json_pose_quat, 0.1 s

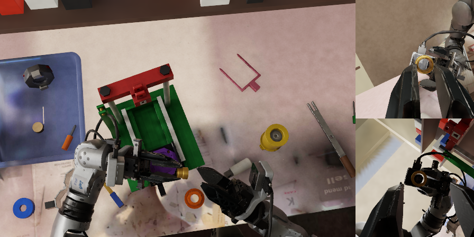R 195 -34 175, 50 74 45, 64 3 -77, 47. L 210 17 191, -31 -90 31, -90 18 -39, 17. Camera 107 22 899, 27 -3 -96, -9 -100 0
{"right": {"position": [0.195, -0.034, 0.175], "rotation": [0.718, -0.526, 0.016, -0.456], "gripper": 0.047}, "left": {"position": [0.210, 0.017, 0.191], "rotation": [0.548, 0.231, -0.539, 0.597], "gripper": 0.017}}

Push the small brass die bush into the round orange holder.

{"right": {"position": [0.194, -0.027, 0.177], "rotation": [0.721, -0.528, 0.021, -0.449]}, "left": {"position": [0.210, 0.017, 0.190], "rotation": [0.548, 0.231, -0.538, 0.597], "gripper": 0.000}}
